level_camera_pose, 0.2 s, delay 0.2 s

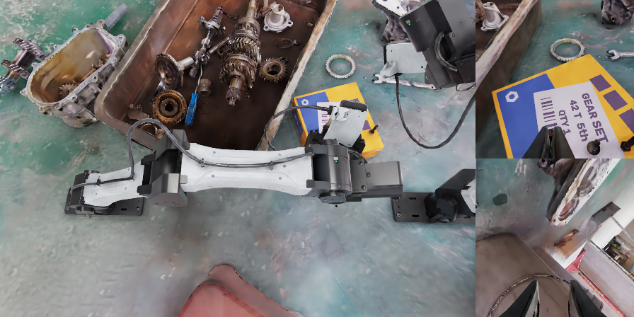R 367 487 386, 46 57 68, -22 -67 71, 22. L 156 567 262, 17 46 87, 98 4 -21, 5. Camera 705, -7 95 31, 100 8 0
R592622347546557568478433571022 L539642315517546587598504479005

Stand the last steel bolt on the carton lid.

L542642314518544588598502479000
